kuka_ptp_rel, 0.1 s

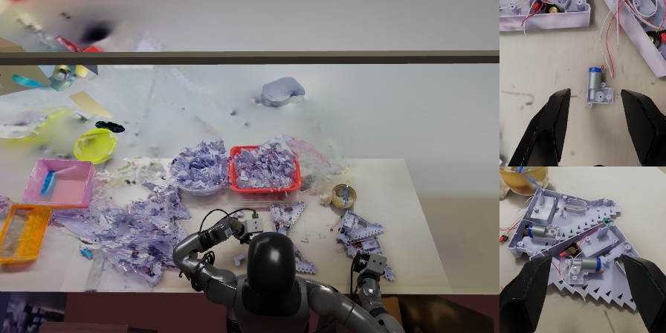R joints 60 -68 -12 -24 74 -26 -12, 164 -360 87, 85 -26 -46, -29 -96 1, 58. L joints -53 63 -42 -33 -40 63 -36, 225 51 58, 6 -55 -83, -99 -14 2, 42. Camera -120 45 1102, 54 3 -84, 5 -100 -1

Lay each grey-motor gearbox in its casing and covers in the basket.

R: GRIP(59.4)
L: PTP_REL {A1 -0.06, A2 -1.02, A3 -0.74, A4 0.50, A5 0.52, A6 0.00, A7 0.66}
L: GRIP(42.1)
